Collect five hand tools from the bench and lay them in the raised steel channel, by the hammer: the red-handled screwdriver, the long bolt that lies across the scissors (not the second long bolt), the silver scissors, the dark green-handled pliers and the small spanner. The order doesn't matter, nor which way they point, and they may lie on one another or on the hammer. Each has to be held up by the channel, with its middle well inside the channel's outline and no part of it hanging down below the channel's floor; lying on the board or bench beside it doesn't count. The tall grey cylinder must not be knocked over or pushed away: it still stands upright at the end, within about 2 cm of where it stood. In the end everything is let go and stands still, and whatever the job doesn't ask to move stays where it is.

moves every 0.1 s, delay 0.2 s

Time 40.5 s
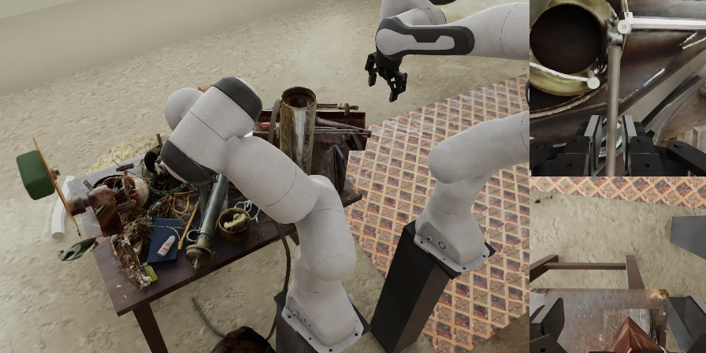C547 R585713532502600502552501415085e645628430 L489780500538593500580467550016e473643413

L502509504
L502506505
L501504505
L499501504
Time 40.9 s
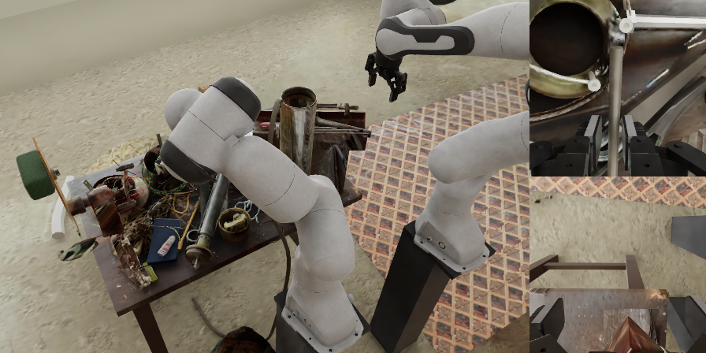C547 R585713532502600502552501415085e645628430 L489782500537593499581468549016e472644414

L499501502
hold
hold
hold
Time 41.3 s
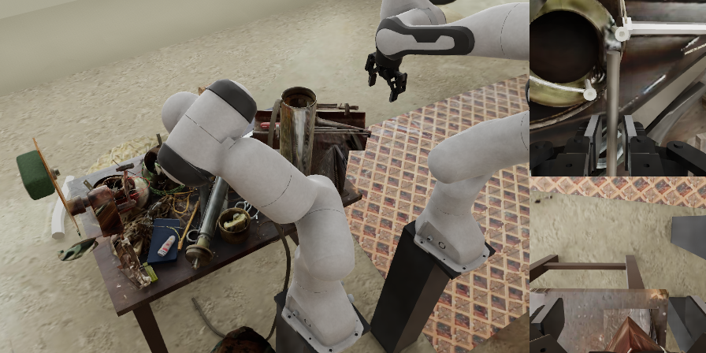C547 R585713532502600502552501415085e645628430 L489782501538593500581467549016e471646414

hold
hold
L500501498499500500484
L500501498499500500484
L500501499499500500485
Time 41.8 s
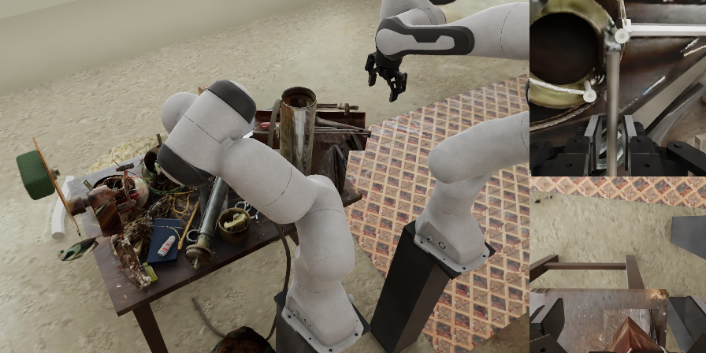C547 R585713532502600502552501415085e645628430 L489782502538592500581467549016e470646414

L500500499499500500491
L500500499499500500491
L500500499500500500491
hold
